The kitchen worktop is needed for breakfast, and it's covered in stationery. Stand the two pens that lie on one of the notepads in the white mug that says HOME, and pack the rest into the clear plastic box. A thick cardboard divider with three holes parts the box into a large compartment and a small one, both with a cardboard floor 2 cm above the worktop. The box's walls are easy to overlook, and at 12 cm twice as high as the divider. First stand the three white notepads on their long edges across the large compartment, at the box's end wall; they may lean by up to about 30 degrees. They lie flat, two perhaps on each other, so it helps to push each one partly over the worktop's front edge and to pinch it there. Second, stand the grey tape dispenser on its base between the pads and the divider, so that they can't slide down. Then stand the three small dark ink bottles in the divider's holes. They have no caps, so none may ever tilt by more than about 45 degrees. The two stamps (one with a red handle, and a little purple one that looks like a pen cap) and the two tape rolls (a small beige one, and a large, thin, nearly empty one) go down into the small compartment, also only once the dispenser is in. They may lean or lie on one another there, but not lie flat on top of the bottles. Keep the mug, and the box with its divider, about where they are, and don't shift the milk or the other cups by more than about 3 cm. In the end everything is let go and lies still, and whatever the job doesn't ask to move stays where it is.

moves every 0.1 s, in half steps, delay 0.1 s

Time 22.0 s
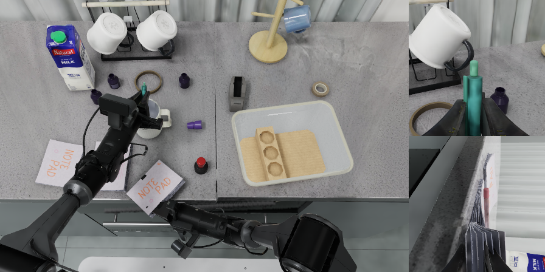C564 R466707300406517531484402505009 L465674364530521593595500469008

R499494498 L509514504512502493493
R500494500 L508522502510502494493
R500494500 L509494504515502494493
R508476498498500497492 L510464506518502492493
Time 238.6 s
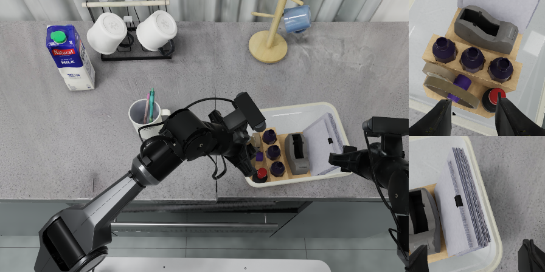C564 R584659318508579561599498490059 L526662322556578527547497412029

L439482523509468495500
L444486522510472494500
L458490523511478496500
L466500521511482499500
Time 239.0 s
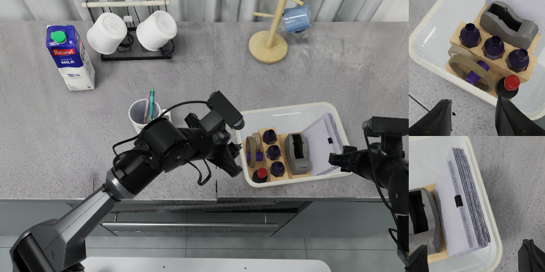C564 R584659318508579561599498490059 L516658322553576536560497420029

L472508520510486501500
L477512520508490502500
L479512521508492502500
L482510521508492502500
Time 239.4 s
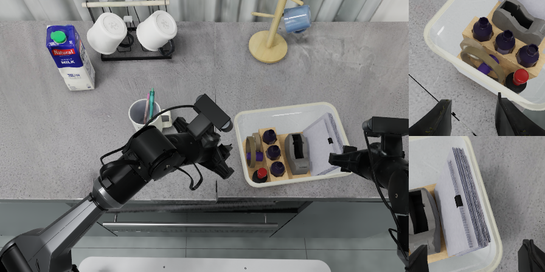C564 R584659318508579561599498490059 L512658321551576540564497423029

L482510521508492502500
L482510521508492502500
L485512522508492502500
L490510524509494504500
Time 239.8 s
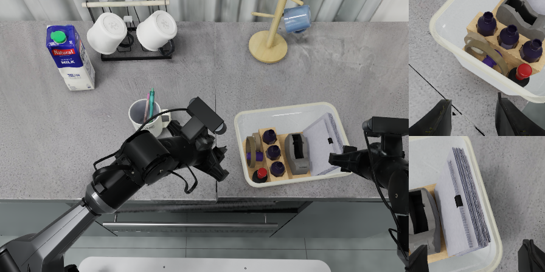C564 R584659318508579561599498490059 L509658320551575542566497425029

L496510525509496504500
L500508525508496502500
L500510525506496503500
L500510525506498503500
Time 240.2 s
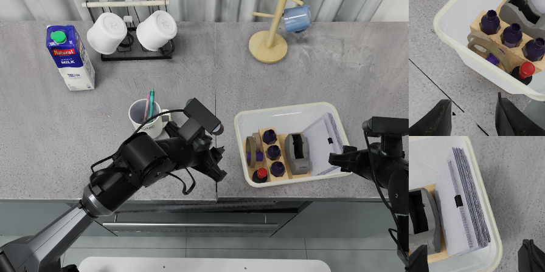C564 R584659318508579561599498490059 L508658320550575542567497426029

L500508525507498505500
L501510522506498503500
L503510517
L503510510
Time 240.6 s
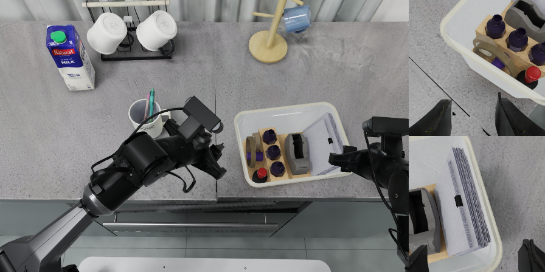C564 R584659318508579561599498490059 L508658322550574545568500426029

L503508505
L501504502
hold
hold
